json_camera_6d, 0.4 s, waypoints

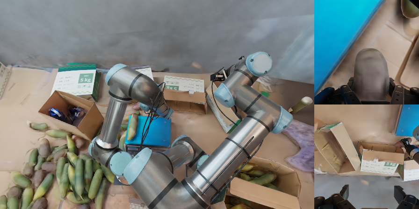R 323 -122 819, 2 1 100, -100 -1 2, 88. L 18 55 1368, 10 53 84, -52 -69 50, 66. Camera 1272, -1 -51 -86
{"right": {"position": [0.323, -0.122, 0.819], "rotation": [-0.015, 1.000, -0.010, -1.000, -0.015, 0.019], "gripper": 0.088}, "left": {"position": [0.018, 0.055, 1.368], "rotation": [-0.847, 0.488, -0.211, -0.523, -0.693, 0.496], "gripper": 0.066}}

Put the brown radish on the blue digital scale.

{"right": {"position": [0.323, -0.122, 0.819], "rotation": [-0.015, 1.000, -0.010, -1.000, -0.015, 0.019], "gripper": 0.088}, "left": {"position": [-0.022, 0.021, 1.319], "rotation": [-0.994, 0.107, 0.015, -0.080, -0.818, 0.570], "gripper": 0.026}}
